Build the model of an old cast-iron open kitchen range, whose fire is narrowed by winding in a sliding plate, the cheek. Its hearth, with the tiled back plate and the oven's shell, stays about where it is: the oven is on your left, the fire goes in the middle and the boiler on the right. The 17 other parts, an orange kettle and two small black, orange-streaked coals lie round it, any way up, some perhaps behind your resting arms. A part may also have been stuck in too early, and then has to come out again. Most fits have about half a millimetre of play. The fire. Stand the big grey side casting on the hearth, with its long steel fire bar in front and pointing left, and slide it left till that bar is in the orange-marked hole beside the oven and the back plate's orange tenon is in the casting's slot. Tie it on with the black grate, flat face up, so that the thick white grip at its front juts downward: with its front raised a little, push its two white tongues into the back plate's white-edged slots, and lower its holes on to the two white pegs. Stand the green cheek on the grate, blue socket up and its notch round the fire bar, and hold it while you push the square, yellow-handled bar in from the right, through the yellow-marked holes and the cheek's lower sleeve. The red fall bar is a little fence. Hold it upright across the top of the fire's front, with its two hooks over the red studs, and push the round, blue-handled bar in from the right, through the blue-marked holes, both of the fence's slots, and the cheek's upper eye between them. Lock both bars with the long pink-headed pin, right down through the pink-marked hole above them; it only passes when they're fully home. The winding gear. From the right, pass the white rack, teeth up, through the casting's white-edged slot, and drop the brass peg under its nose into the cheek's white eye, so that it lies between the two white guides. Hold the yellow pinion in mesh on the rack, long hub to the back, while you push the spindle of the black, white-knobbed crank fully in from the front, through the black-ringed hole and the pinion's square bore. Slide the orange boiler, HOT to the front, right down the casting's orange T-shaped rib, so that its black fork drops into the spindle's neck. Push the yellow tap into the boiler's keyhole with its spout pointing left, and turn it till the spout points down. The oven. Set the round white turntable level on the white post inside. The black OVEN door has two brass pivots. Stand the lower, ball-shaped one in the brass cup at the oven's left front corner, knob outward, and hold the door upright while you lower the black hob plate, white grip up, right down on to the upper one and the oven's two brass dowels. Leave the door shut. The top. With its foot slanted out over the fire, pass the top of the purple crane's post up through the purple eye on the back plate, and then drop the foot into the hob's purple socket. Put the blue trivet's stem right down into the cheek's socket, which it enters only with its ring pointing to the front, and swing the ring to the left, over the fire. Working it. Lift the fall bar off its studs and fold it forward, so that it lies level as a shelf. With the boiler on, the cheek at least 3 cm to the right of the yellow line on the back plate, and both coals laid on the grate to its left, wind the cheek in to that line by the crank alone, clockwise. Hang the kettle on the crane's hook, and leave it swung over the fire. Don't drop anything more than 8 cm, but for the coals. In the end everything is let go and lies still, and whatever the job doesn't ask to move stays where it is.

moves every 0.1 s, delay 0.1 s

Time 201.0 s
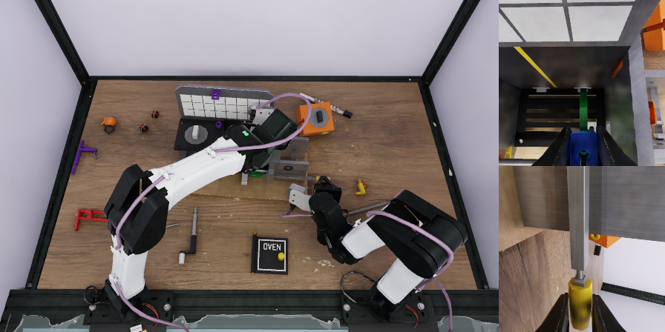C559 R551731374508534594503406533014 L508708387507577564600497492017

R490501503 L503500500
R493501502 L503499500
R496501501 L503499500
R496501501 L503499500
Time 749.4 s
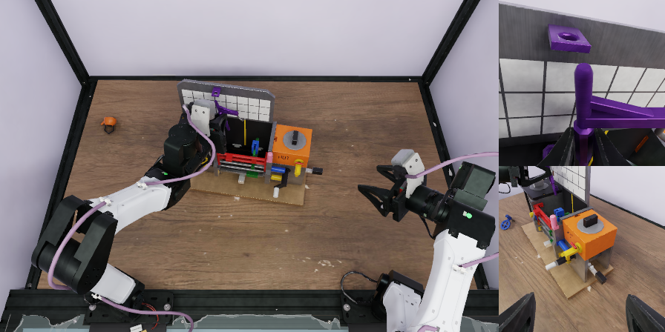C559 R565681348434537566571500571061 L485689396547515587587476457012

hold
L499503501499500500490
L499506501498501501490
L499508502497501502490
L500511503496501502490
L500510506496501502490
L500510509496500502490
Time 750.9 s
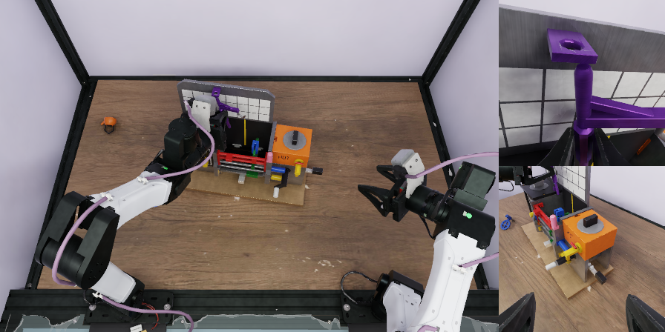C559 R565681348434537566571500571061 L486689399549517586586476456012

L500506508498499503490
L500506508498499503490
L500506508498499503490
L500506508498499503490
L500506508498499503490
L500506508498499503490
L499506507498499503490
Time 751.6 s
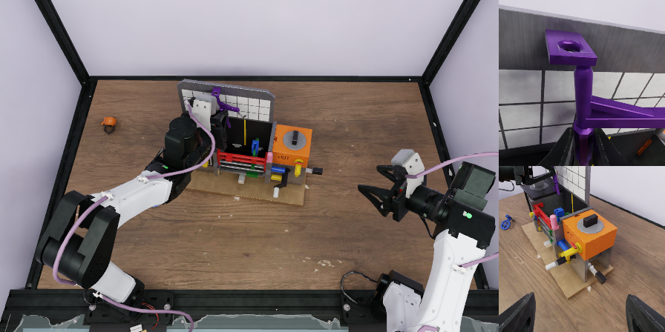C559 R565681348434537566571500571061 L486690400549518586587477456012

L498506504
L498505502
L499503501
L500503501
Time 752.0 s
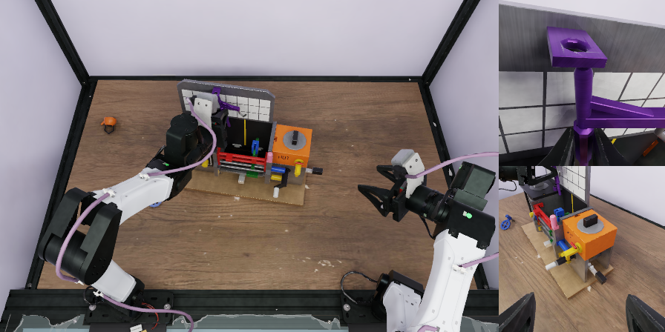C559 R565681348434537566571500571061 L486691401548519586587478456012

L500502501
L500502501
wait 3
L498501501
L496500502
L496499501
L497499501
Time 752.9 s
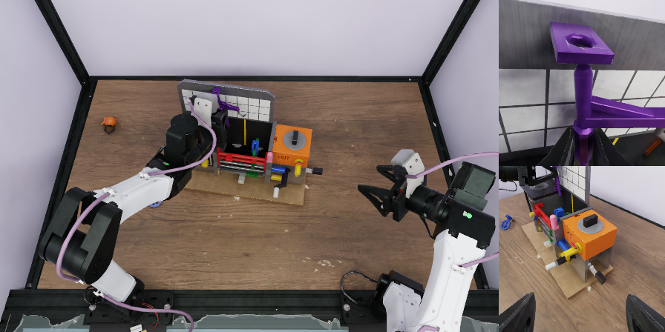C559 R565681348434537566571500571061 L485691401547520586588478457012

hold
L501498499
L501498499
L501498499
L501498499
L501498499
L501498499
L501498499
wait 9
L500496500
L499493499
L499490499
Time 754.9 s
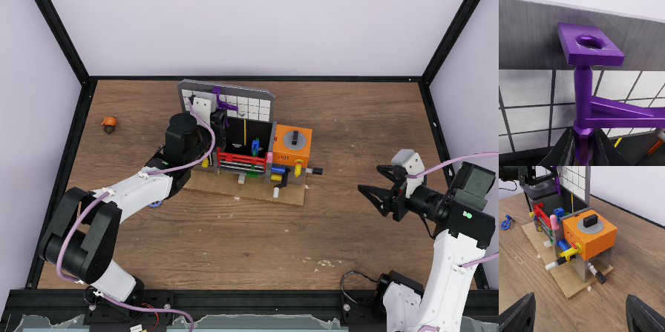C559 R565681348434537566571500571061 L485691402547521586588478457012

L499489498502500499490
L498488498
L498489498
L498489499
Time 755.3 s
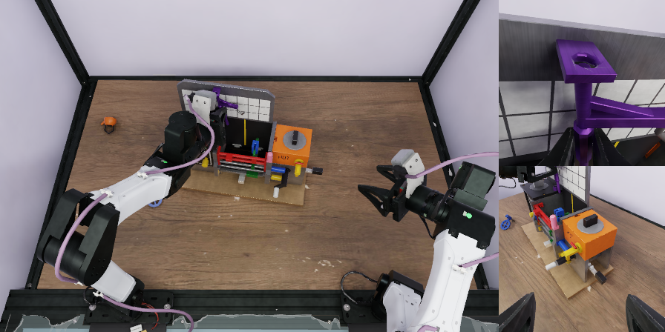C559 R565681348434537566571500571061 L485689401547520586587478457012

L498489499
L497489499
L497487499
L497485499
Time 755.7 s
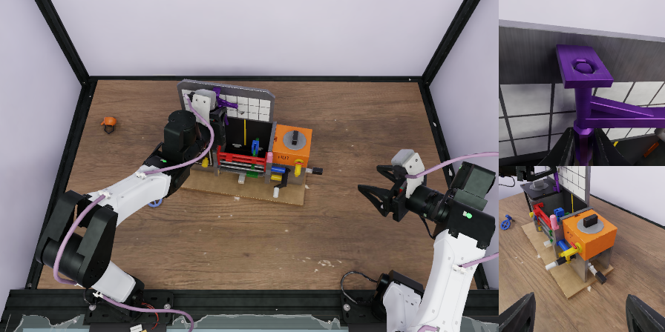C559 R565681348434537566571500571061 L485688401547521586587478457012

L497486499502501500490
L498488499
L498490499
L499495499500500500490
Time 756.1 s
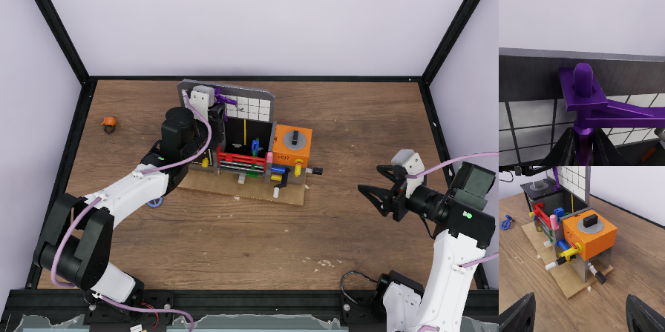C559 R565681348434537566571500571061 L484685401548520586587478456012

L499499500499500500490
hold
hold
hold
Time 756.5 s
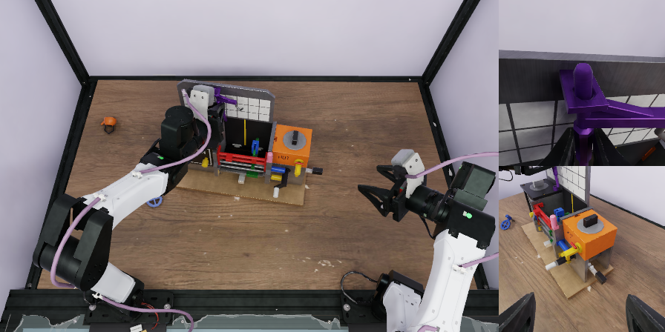C559 R565681348434537566571500571061 L484685401548521585587478456012

hold
hold
hold
hold
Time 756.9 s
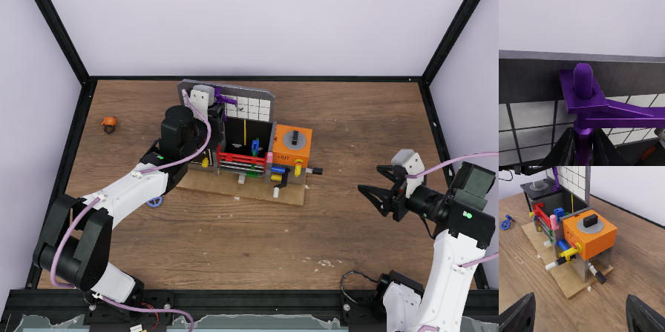C559 R565681348434537566571500571061 L484685401548521585587478456012

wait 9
L497495501501499502490
L495492502503498505490
L494492502503498506490
L494492502504498507490
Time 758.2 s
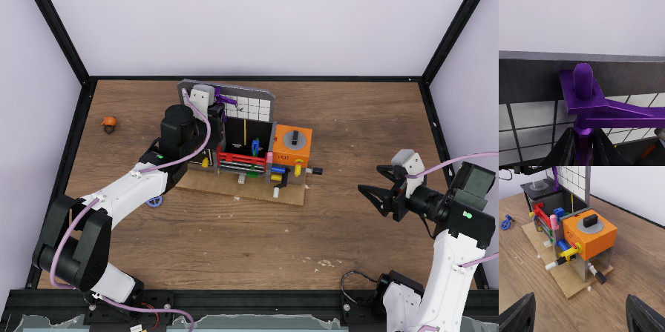C559 R565681348434537566571500571061 L484685401548522585587479456012

L494492503504498508490
L494491503505498508490
L494492503505498508490
L494492503505497508490
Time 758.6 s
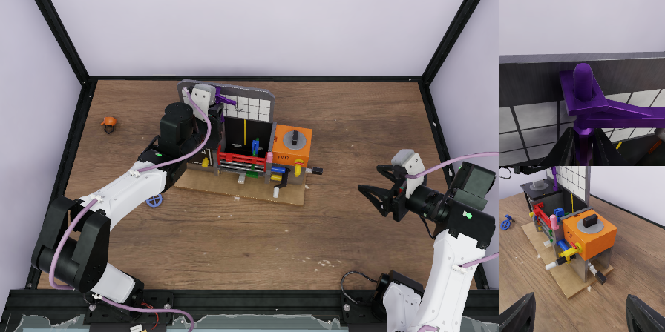C559 R565681348434537566571500571061 L483685401547525585588485456012

L494492503505497508490
L494492503505497507490
L496495502504498506490
L497498501503499506490
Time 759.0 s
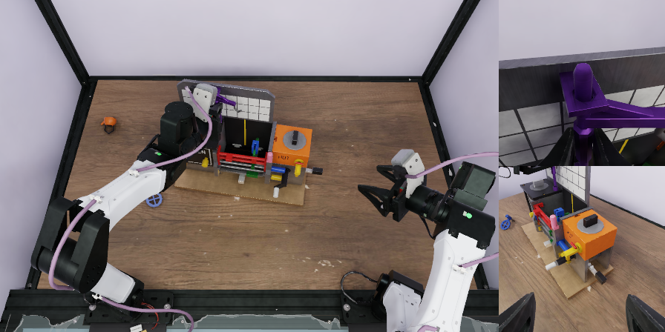C559 R565681348434537566571500571061 L482685401545526585589491455012

L498500501502499505490
L499500501502499504490
L499500501502499503490
L499500500502499502490
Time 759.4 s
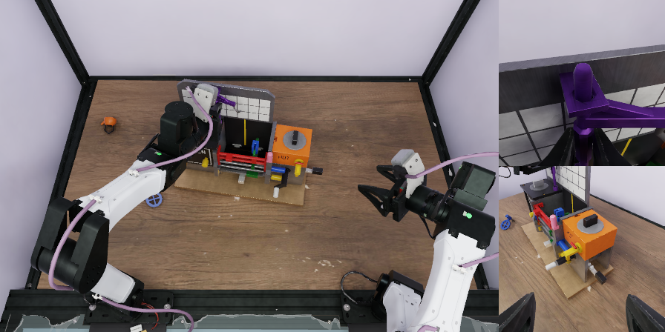C559 R565681348434537566571500571061 L482685402545527585589494455012

hold
L499506499500499502490
L499511498499499503490
L498513497499499503490
L499513497500499504490
L501514496500499505490
L499508499501498504490
L497501501502497502490
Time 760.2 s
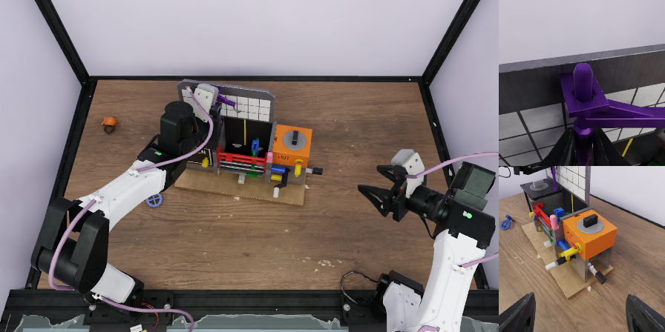C559 R565681348434537566571500571061 L482685402544527586589495455012

L496501502502497502490
L497502501502497502490
L497502501502497502490
L498502501502497502490
L497502501502497502490
L497502501502497501490
L497502501502497501490
L498502501502497501490
L498502501502497501490
L498502501502497501490
L497502501502497501490
L497502501502497501490
L497502501502497501490
L497502501502497501490
L496502501502497501490
L496502502502497501490
L496502502502497501490
L497502501502497501490
L497502501502497501490
L497502501502497501490
L496502502502497501490
L496502501502497501490
L496502501501497501490
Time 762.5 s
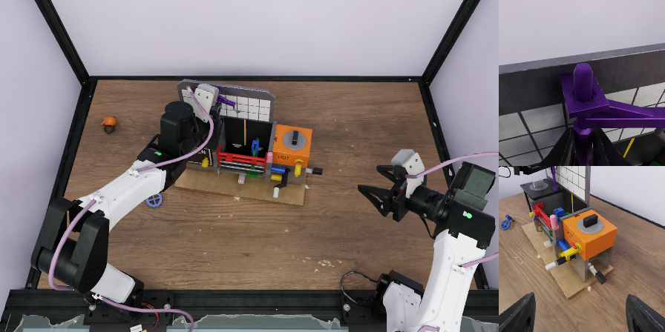C559 R565681348434537566571500571061 L482685402544527586589496455012

L497502501501497501490
L497502501501497501490
L500506500501498501490
L502509499500499501490
L505512498500500501490
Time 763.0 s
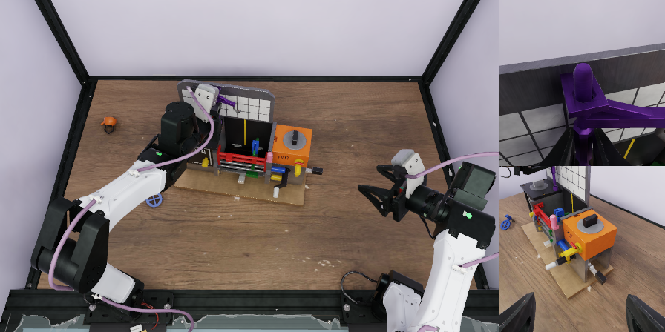C559 R565681348434537566571500571061 L482685402543527586590497456012

L505513498
L505514498
L505516498
L502512499499500501490
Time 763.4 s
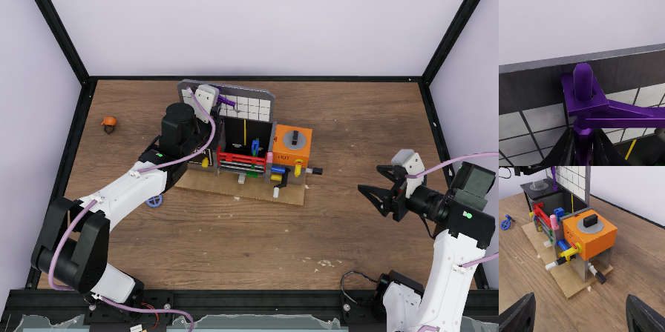C559 R565681348434537566571500571061 L482685402542525587590497457012

L499508500500500500490
L499508500
L499509500
L501508499
L502508499
L502509499
L501509499
L501509499
L501509499
L502508500
L501508502
L504508501
L506508499
L507508498499502500490
L506509498
L504509497
L504510497
L502510497
L500510497499500501490
L498510498
L496510499499499501490
L495510501
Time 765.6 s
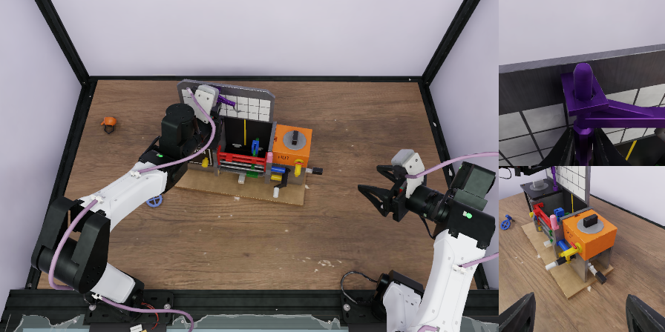C559 R565681348434537566571500571061 L482685402542525587590497457012

L496509501
L497509501
L498509502
L500509500
L502509499
L502509499
L502509499
L500509500
L499509500
L500509500
L500509500
L499509500
L499509500
L504515499497502501490
L507519498496503501490
L508521498496504501490
L508522498495504501490
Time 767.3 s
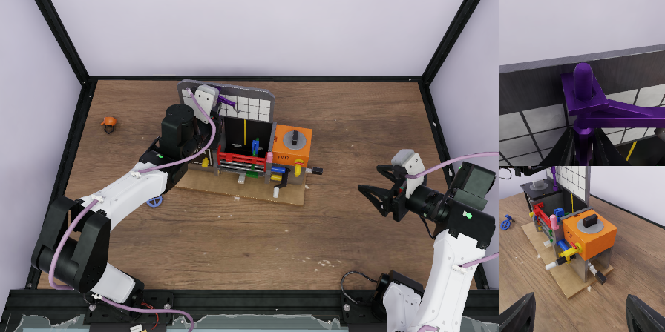C559 R565681348434537566571500571061 L482685402542524587590498457012

L507523497495503501490
L503513498497501501490
L499504499499500501490
L499504499
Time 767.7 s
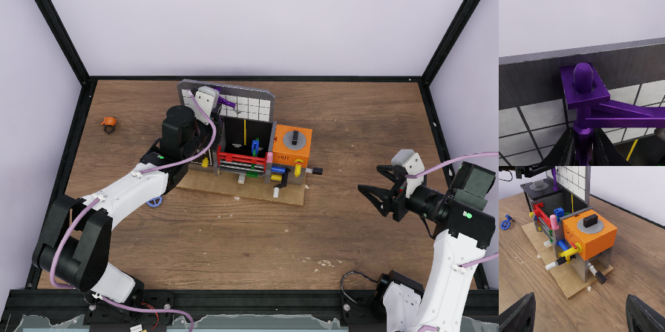C559 R565681348434537566571500571061 L482686402542524587590498457012

L499504499
L500504499
L500504499
L500504499
L500504499
L500504499
L500504499
L500504499
L501504499
L501504499
L500504499
L500504499
L500504499
L501504499
L500504499
L500504499
L500504499
L500504499
L500504499
L500504499
L501504499
L500504499
L500504499
L500504499
L500504500
L499504502
L501504501
L505504499
L507504498499502500490
L505504497
L504505497
L504505496
L502505496498501500490
L500506496
L498506498498500501490
L496506499498499501490
L495505500
L495505501499499501490
L497504501
L498504501
L500504500
L502505498499501500490
L502505498
L501505498
L501505499
L500505499
L500505499
L500505499
L501505499
L500505499
L500504499
L500504499
L501505499
L501505499
L501504499
L500505499
L500504499
L500505499
L500505499
L500504499
L500505499
L501505499
L501505499
L501505499
L500505499
L500505499
L500504499
L506505496498503500490
L510505494498505500490
L511505493498506500490
L509506494497505500490
L508508494497505500490
L505507496497503500490
L503506497498502500490
L500505499498501500490
L498504500498500500490
L499504500
L500504499
L501504499
L501504499
L501504499
L501504499
L501504499
L501504499
L501504499
L501504499
L501504499
L501504499
L500504499
L500504499
L501504499
L500504499
L500504499
L500504499
L501504499
L501504499
L501504499
L500504499
L501504499
L500504499
L500503499
L500504499
L500503501
L500503502499500500490
L502503501
L504503500499501500490
L505503499
L506504497
L505504497
L502504497
L500505497
L498505498
L496505499499499501490
L495505499
L495504500
L495504501499498501490
L495503502
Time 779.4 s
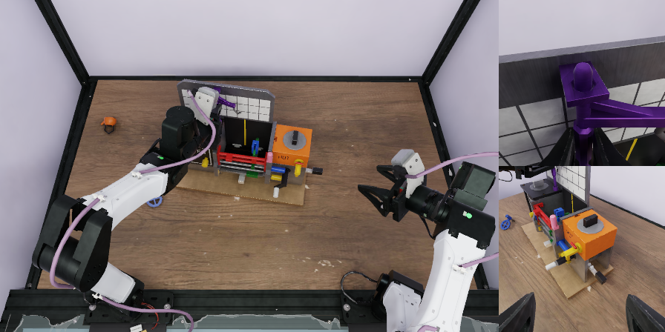C559 R565681348434537566571500571061 L482687402543524587590497456012

L497503503
L499503501499499501490
L501504499
L501504499
L501503499
L499503500
L499503500
L499503500
L499504500
L498504500
L499503500
L499503500
L499504500
L498504500
L499503500
L499503500
L499503500
L499503500
L499503500
L499504500
L498503500
L498504501
L498503501
L498503501
L498503501
L498503501
L498502501
L498502501
L499502500500501500490
L499502500500504500490
L499502500500506501490
L502502499500509501490
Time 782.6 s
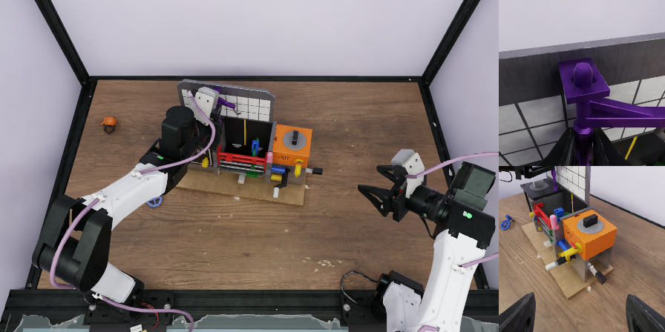C559 R565681348434537566571500571061 L482687402544525587590497456012

L502502499500510501490
L502502499500510501490
L502501499500508501490
L502502499500506501490
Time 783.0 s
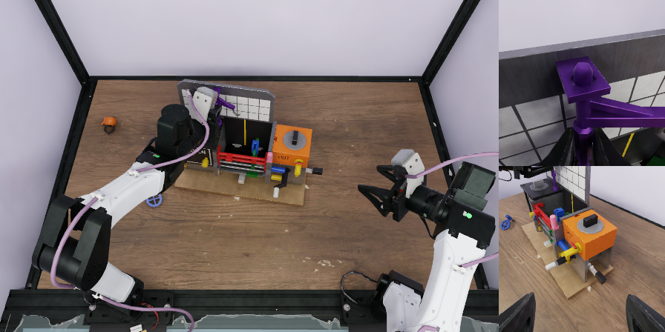C559 R565681348434537566571500571061 L482687401549525583587497450012

L501501499500504501490
L501501499500504501490
L501501500500503501490
L502501499500503501490
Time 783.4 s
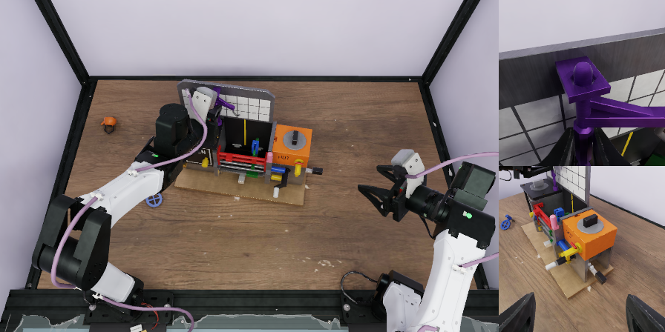C559 R565681348434537566571500571061 L482687401550525583586497449012

L501501500500503501490
L501501500500503501490
L501501500500503501490
R495507501500500500477 L502499501501503501490
R489514502499499500477 L503496502502503500490
R478520504499498500486 L503496502502503500490
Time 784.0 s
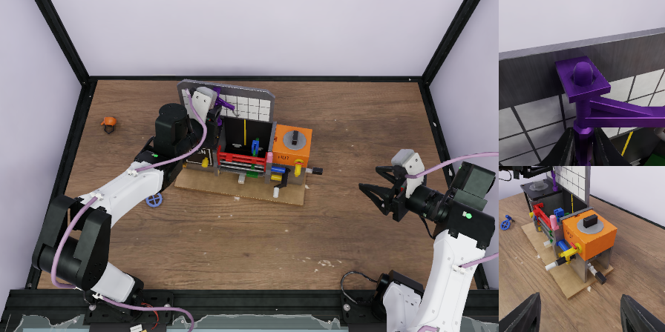C559 R565682348434537565570500571047 L482687401551525582585497448012

R470521508500499499500 L503496502502503500490
R465519512502500499500 L503496502502503500514
R464516517504502500500 L503496502502502500509
R463515521504504501500 L499503494499502501507
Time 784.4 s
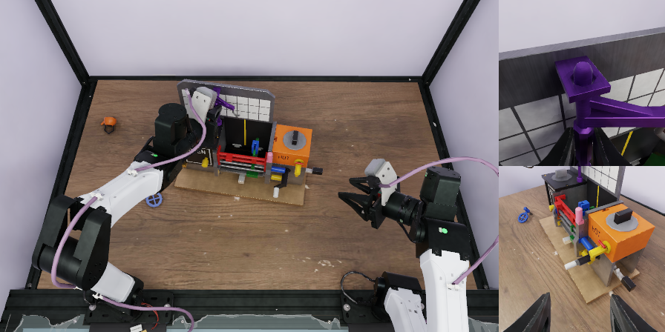C559 R552690345427539557562501579039 L482687401551525582585497448017

R461513524505506501500 L496509487497502502500
R456512526507506501500 L482504467497502503500
R453512528508506502500 L470495449498503503500
R451515529509506503500 L455485454500506509500
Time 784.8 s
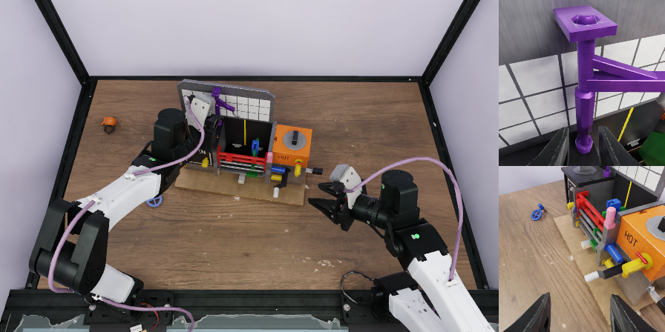C559 R536697346423539551555500583039 L478693396550532580585496448020

R450513529510506504500 L448484469500509515500
R445504530512505506500 L446505477494512520500
R441494531515504508500 L450525474487515522500
R438492529515503509500 L459523462486519517500
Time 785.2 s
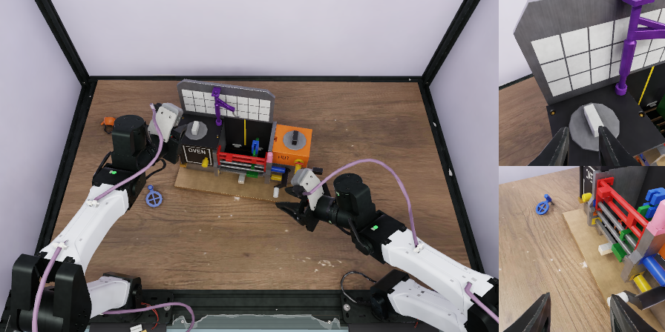C559 R518710350423543546551499586039 L458690387545541579585506448020

R436490528515502511500 L465513453488521513500
R430483529517501513500 L474500447492522506500
R426484529517500513500 L481493443494523501500
R423489526516499512500 L490485441498521495500
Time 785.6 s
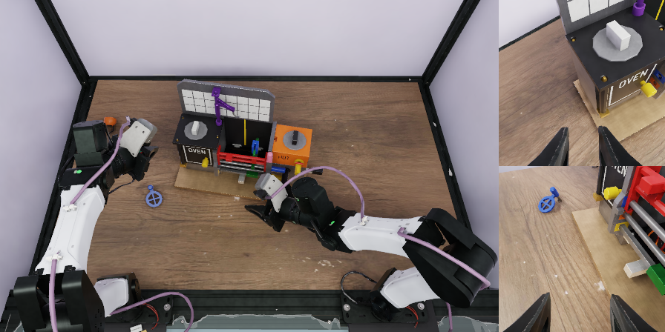C559 R499721353421543544547496588039 L441697376545559567579507440020

R421493524515498512500 L496479440500520491500
R420495523514497512500 L505470441505517486500
R420499522513496511500 L510461444509515483500
R421503519511496509500 L514459454512511483500
